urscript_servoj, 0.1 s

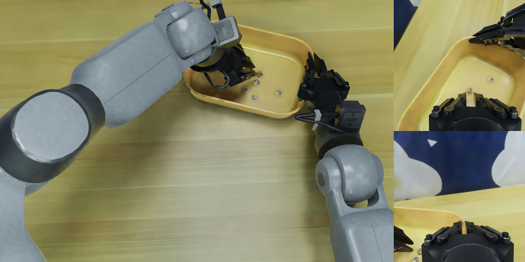R joints 117 -77 -156 91 24 -25 9, 608 -224 62, 87 5 -50, -1 -99 -12, 9. L joints -16 -90 98 -41 -74 17 31, 592 -113 37, 11 -49 -86, -97 -22 0, 16. Camera 162 15 1226, 25 -1 -97, -4 -100 0
servoj([2.0378, -1.3380, -2.7269, 1.5810, 0.4158, -0.4421, 0.1551]) # right
rq_move(229) # right
servoj([-0.2756, -1.5706, 1.7075, -0.7149, -1.2931, 0.2903, 0.5456]) # left
rq_move(209) # left

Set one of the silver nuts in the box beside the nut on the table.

rq_move(236) # right
servoj([-0.2440, -1.5638, 1.6392, -0.6926, -1.2080, 0.2922, 0.5681]) # left
rq_move(207) # left
